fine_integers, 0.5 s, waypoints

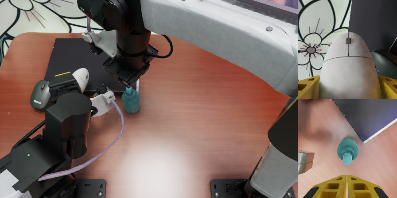R 241 69 167, 9 14 -99, 80 -60 -1, 0. L 237 214 126, 91 25 -34, -32 -14 -94, 60. Camera -29 18 581, 46 1 -89, 0 -100 -1
24145,6887,16727,-27231,-13629,-2226,0,23655,21427,12608,-16416,11949,-8864,5982

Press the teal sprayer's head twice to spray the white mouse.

24163,7198,15471,-27578,-13378,-2062,0,23575,21623,12523,-13852,13957,-6641,5329
